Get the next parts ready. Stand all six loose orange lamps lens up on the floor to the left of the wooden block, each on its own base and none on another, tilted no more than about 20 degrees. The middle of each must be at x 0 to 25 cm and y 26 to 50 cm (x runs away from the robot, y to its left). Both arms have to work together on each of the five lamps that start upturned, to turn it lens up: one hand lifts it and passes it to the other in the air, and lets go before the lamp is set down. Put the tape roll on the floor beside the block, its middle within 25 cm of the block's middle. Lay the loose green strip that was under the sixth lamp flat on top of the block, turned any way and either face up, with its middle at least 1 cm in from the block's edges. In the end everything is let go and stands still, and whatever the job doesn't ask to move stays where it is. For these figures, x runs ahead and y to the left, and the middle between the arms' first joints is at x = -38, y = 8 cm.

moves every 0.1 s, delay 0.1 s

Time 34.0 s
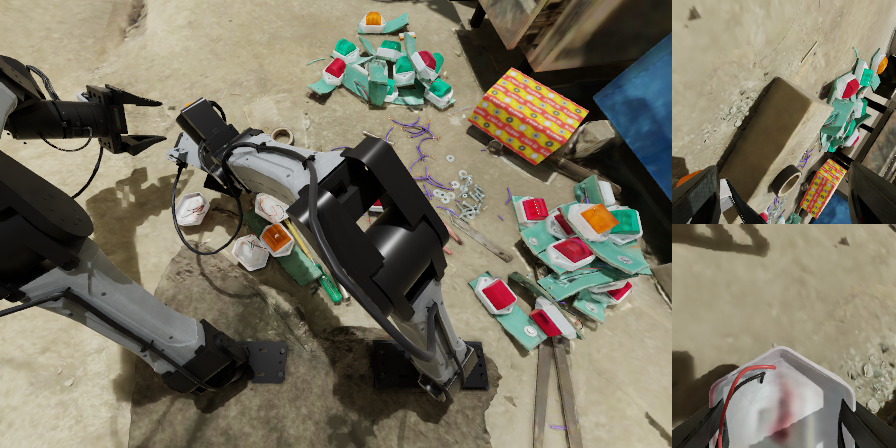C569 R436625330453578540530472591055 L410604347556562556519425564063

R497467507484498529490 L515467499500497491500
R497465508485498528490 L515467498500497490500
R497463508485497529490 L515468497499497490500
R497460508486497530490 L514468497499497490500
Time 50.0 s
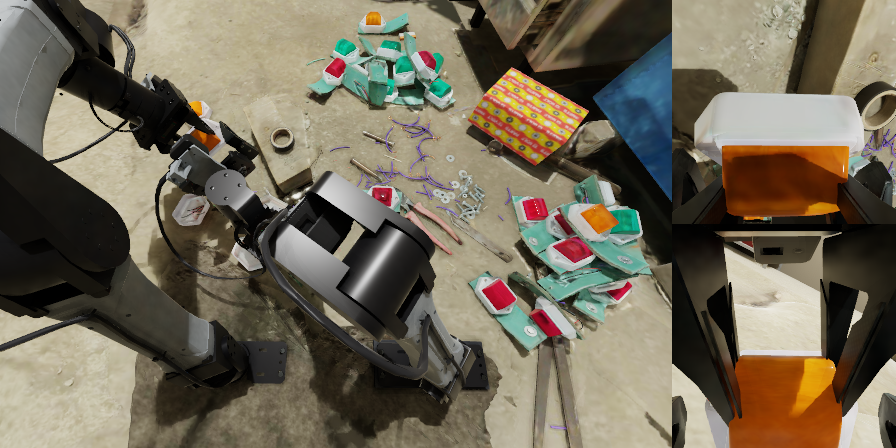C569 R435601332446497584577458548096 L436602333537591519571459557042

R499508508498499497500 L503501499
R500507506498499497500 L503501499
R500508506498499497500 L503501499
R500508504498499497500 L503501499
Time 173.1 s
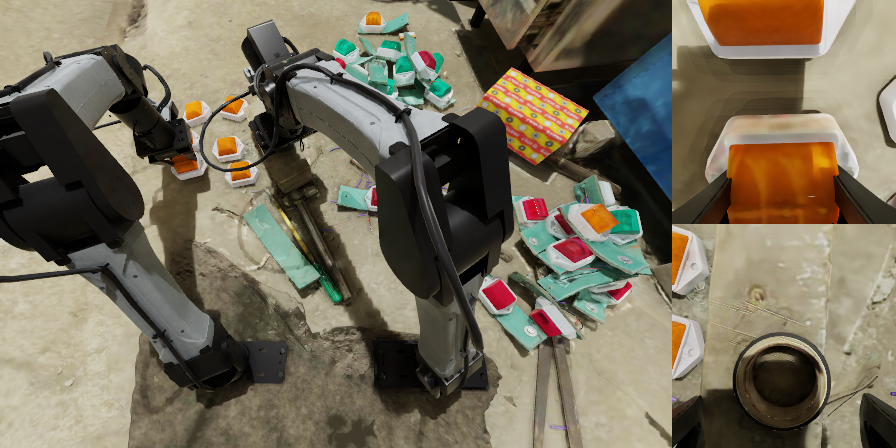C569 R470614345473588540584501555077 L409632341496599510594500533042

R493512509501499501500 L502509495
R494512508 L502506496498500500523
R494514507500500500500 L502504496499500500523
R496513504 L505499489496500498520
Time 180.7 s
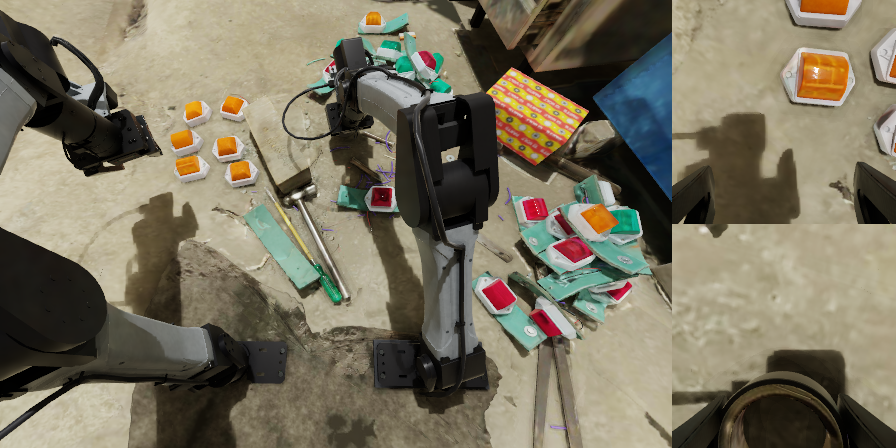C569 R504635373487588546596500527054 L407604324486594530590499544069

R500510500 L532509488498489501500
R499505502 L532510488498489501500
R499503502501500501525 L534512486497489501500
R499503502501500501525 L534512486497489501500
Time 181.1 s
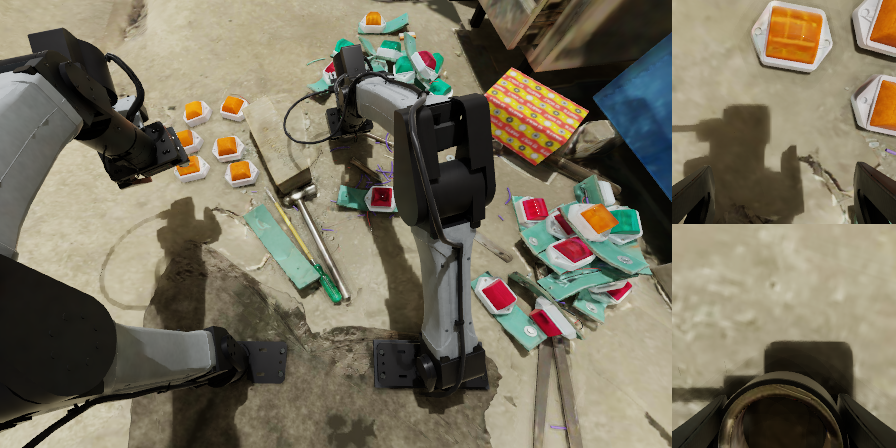C569 R504638372487588545596500527054 L419608319485595526587500549069

R501500496499500500522 L535513486498489501505
R502497489496500499500 L534514484498488501505
R502497489496500499500 L522508489499490502500
R504489484495500499500 L521508489499490502500
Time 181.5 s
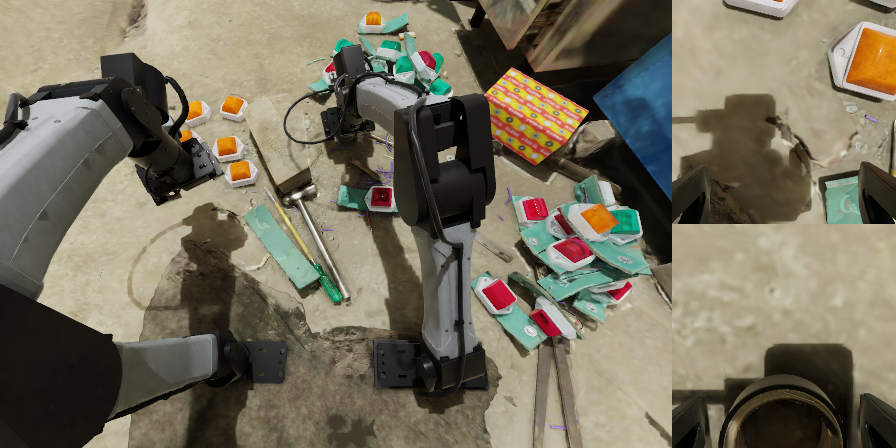C569 R504638373487588546596500527077 L431613314485597521584501554073

R506481479494500499500 L524510487499490502500
R506480480495500499500 L519509488498491502500
R504466479497500499500 L523510487498491501500
R503453478499500500500 L523510486498490501500
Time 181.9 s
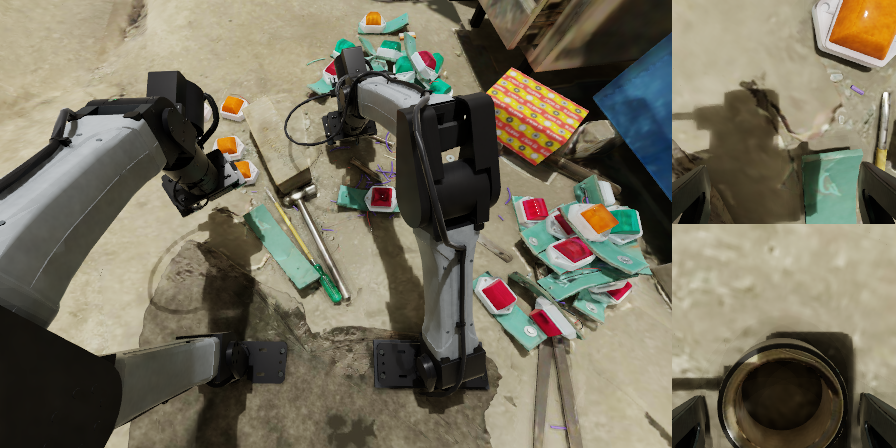C569 R505638368489591540596500527077 L440616311485597519581501559073

R502453483 L519510485498492502500
R501447482502501501500 L521510486498492502500
R501448479501501501500 L519509486499492502500
R501455476 L518509486499492502500
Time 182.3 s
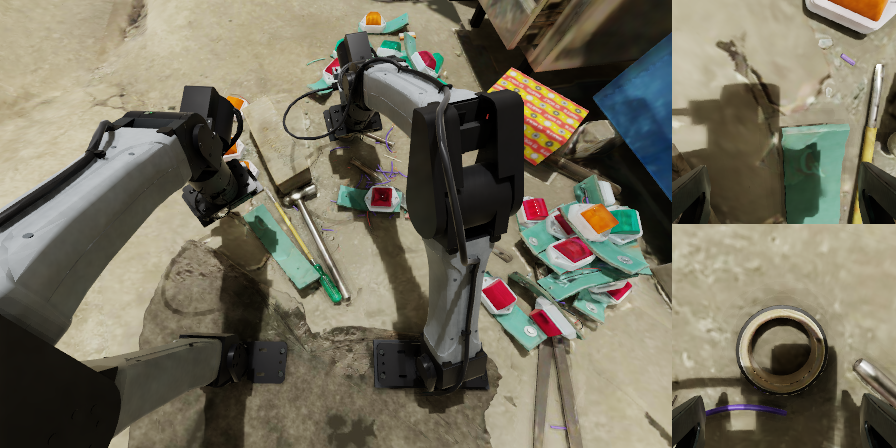C569 R506629363489591539596500527077 L447619307485597517578501562073

R500452473500501500494 L519510485498492502500
R498450471501501500494 L519510486499492502500
R497454472 L517509487499493502500
R498453473 L516509486498493503500
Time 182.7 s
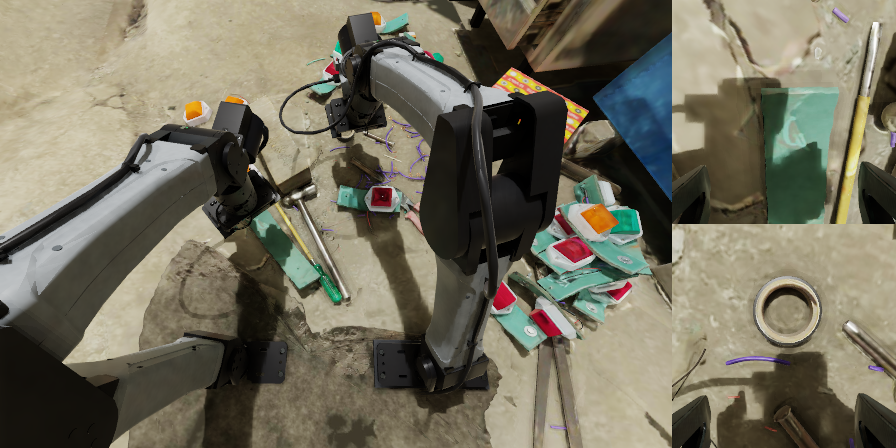C569 R507618356489592538596500528072 L455623303485598515576502565073

R499456475502501501500 L513507488499493503500
R501460476 L512507488499494503500
R501468481 L506507490499495503500
R499470485502501500500 L504505491499497504500
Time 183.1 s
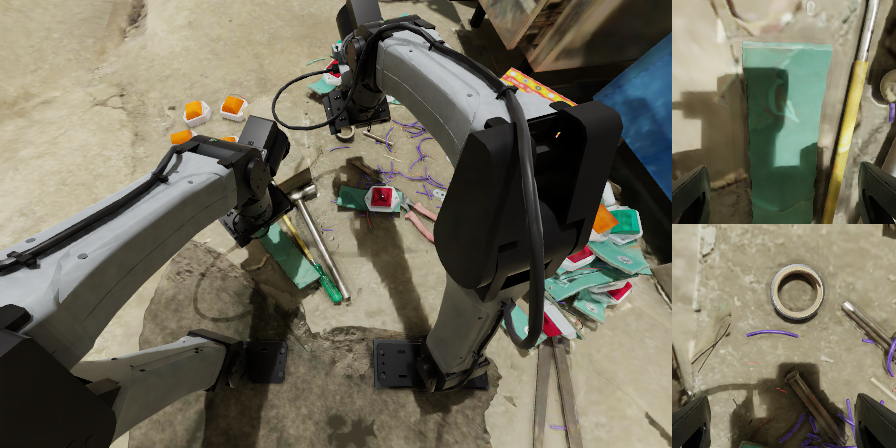C569 R506608351488591539596501528072 L461625299485598513574502568073

R498473487503501501500 L503504493499498504500
R498472488504501501500 L504503492498499504500
R499470489505501501500 L502503493498499504500
R499471490505501501500 L501503493498500504500
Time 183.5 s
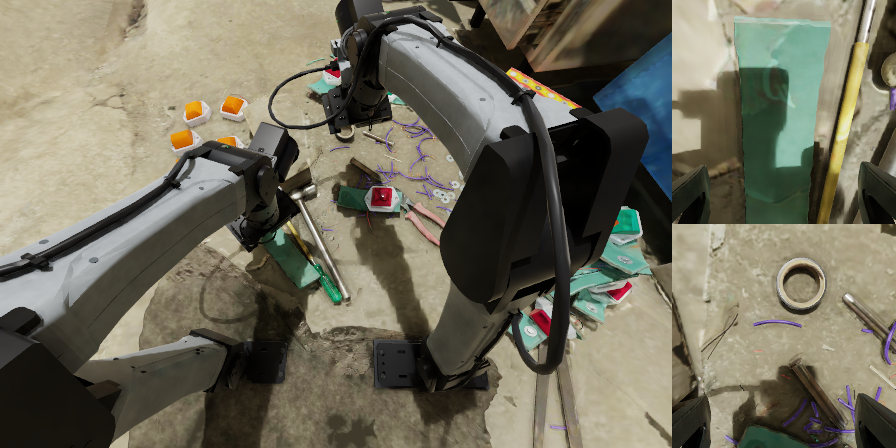C569 R506605348488591539596501529072 L463626298486598513573502568073

R499474491504501501500 L500504492498500504500
R499476492504501501500 L500504492498500504500
R499477492504501501500 L500504492498500504500
R499476493504501501500 L500503494498500504500
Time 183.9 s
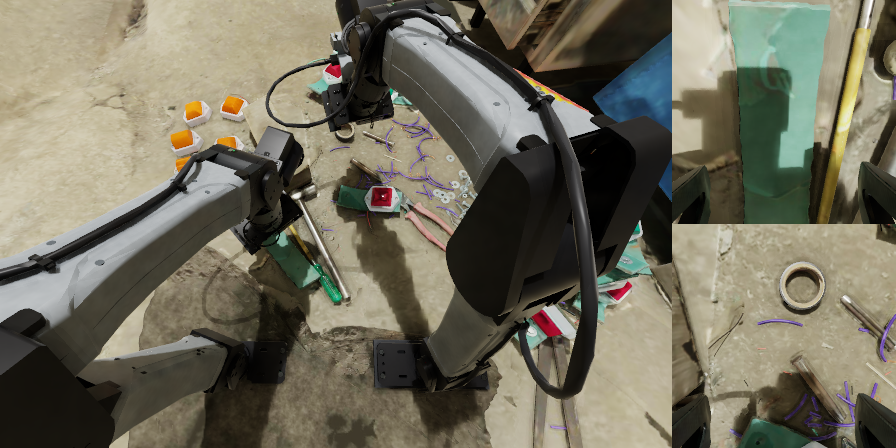C569 R506602347487591540596501529072 L465627297485598512574502567073

R498478493504501501500 L499502495498500504500
R499480494503502501500 L497502496498500504500
R499482495503502501500 L497502496498499504500
R499482495503502501500 L497502496498499504500
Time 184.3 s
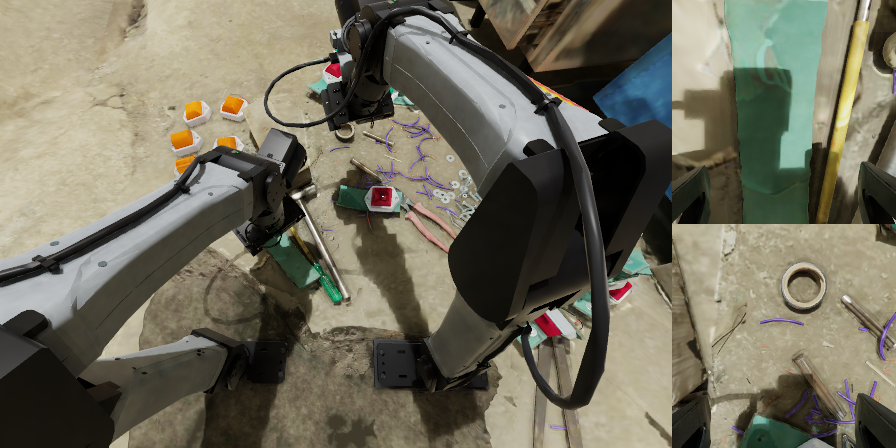C569 R505600346487590540596501530072 L465627296486598512574503567073

R499481496504502501500 L497502496498499504500
R499481496504501501500 L497502496498500504500
R500481497504501501500 L496502496498500504500
R500481497504501501500 L496502496498500504500
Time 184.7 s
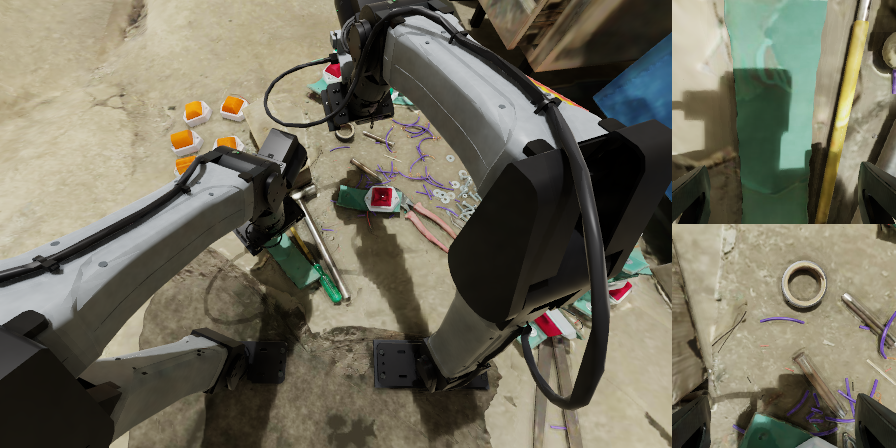C569 R505600346487591540596501529072 L466627296485598512574503567073

R500481497504501501500 L496502496498499504500
R499481497504501501500 L496502496498499504500
R500481497504501501500 L496502496498500504500
R500483497503501501500 L496502496498500504500
R499487497503501500500 L496502496498500504500
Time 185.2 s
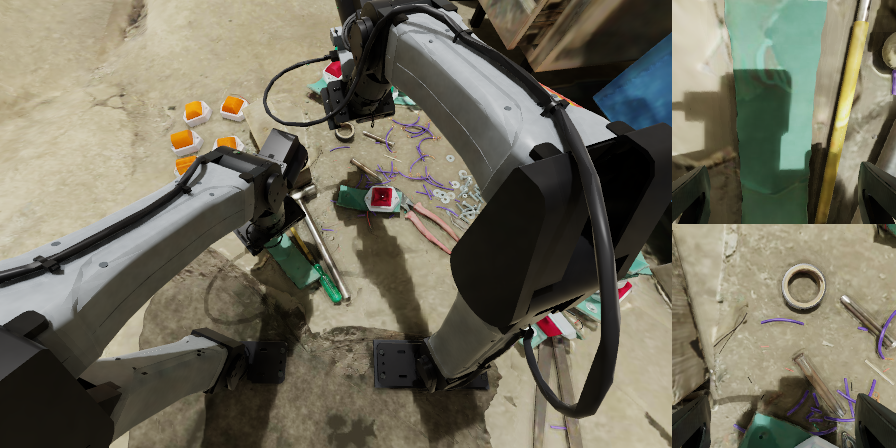C569 R505599345486590541596501529072 L466627296485598513574503567073

R499489498 L496502496498500504500
R499489498 L496502496498500504500
R499489498 L496502496498500503500
R500489498 L496502496498499503500
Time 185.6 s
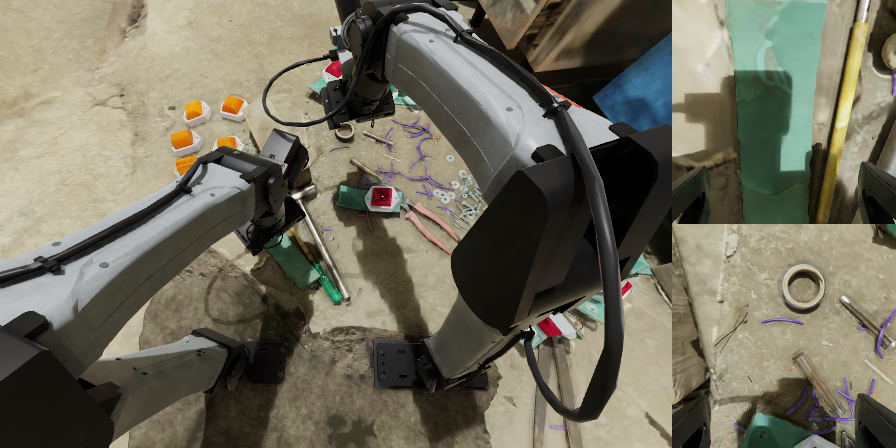C569 R505599345487590542596501529072 L465627296484598513574503567073

R500489498 L497502496498499502500
R500489498 L497502496497499502500
R500489498 L497502496497500502500
R500489498 L498502496497500502500
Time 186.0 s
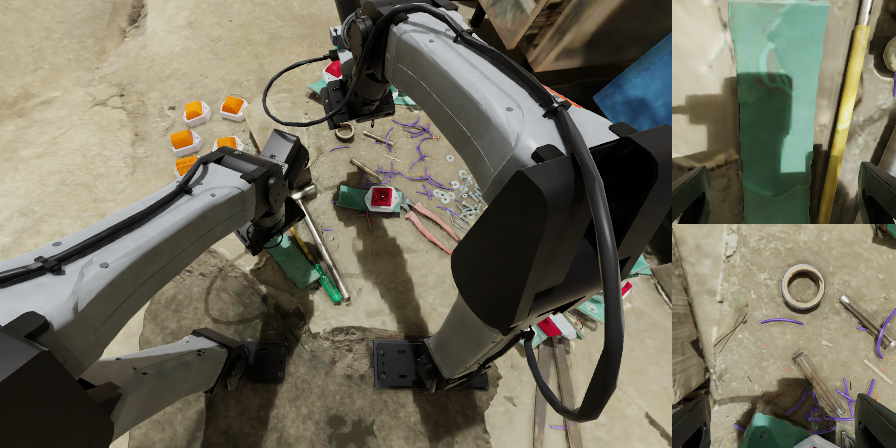C569 R505599345487590542596501529072 L465627296483598513574504567073

R500489498 L498502496
R499490498 L498502497
R499492498 L498502497
R499494499 L498502497
